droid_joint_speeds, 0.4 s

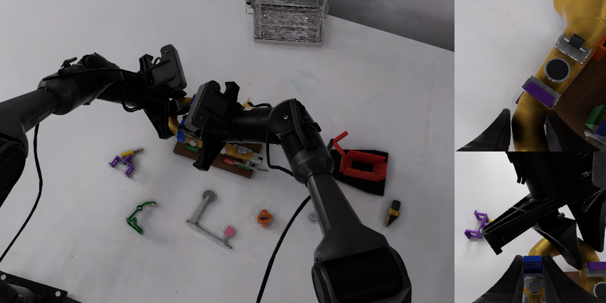R joints 30 136 -105 64 50 -94, 387 136 113, -1 81 -59, 100 1 0, 13. L joints -5 117 -69 -59 33 99, 446 177 63, 38 -47 -80, -81 -58 -5, 28. Camera 91 -45 899, 32 12 -94, 34 -94 0

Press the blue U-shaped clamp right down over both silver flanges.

[0.00, 0.00, 0.00, 0.00, 0.00, 0.00, 1.00, -0.04, -0.03, 0.04, -0.02, -0.03, -0.01, 1.00]
